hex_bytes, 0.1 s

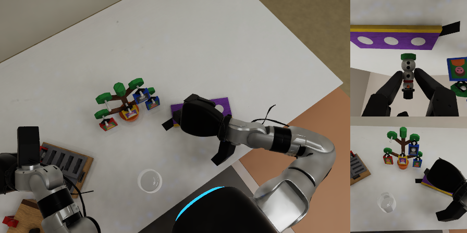R 41 681 263, -4 65 76, -99 5 -10, 20, tips -4 84 145, 2 121 142, -47 55 75. L -412 673 106, 11 93 34, -96 1 28, 24, tips 11 85 134, 12 127 132, 55 59 66. Camera 765, -1 95 32, 100 1 0

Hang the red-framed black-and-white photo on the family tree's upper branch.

83681B82E7E57BC807DE980080080080080080080080080080E8057FE80680D7F9AAA800800800800800800800800800
